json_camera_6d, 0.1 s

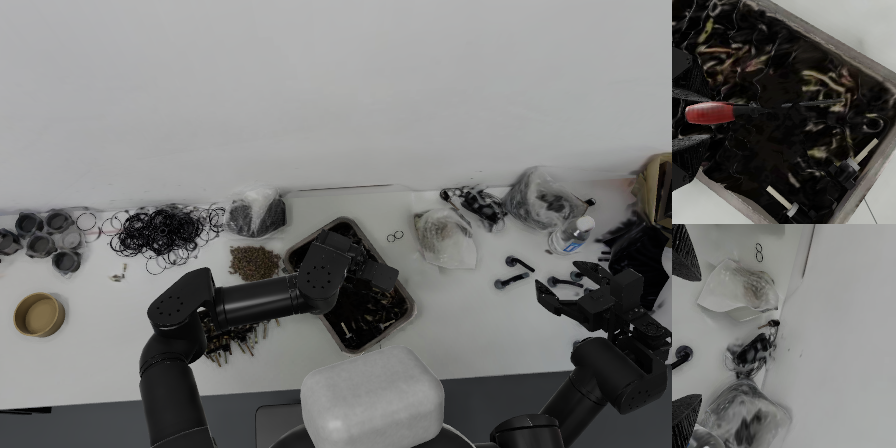R 468 99 1161, -35 -48 81, 91 -39 16, 92. L 0 134 1271, 0 35 94, -40 86 -32, 29. Camera 1341, 0 -36 -93
{"right": {"position": [0.468, 0.099, 1.161], "rotation": [-0.235, -0.788, -0.569, 0.907, -0.388, 0.164], "gripper": 0.092}, "left": {"position": [0.000, 0.134, 1.271], "rotation": [0.915, 0.378, -0.137, -0.403, 0.857, -0.322], "gripper": 0.029}}

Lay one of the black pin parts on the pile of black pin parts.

{"right": {"position": [0.468, 0.099, 1.161], "rotation": [-0.235, -0.788, -0.569, 0.907, -0.388, 0.164], "gripper": 0.092}, "left": {"position": [0.025, 0.196, 1.265], "rotation": [0.718, 0.653, -0.240, -0.696, 0.670, -0.258], "gripper": 0.028}}
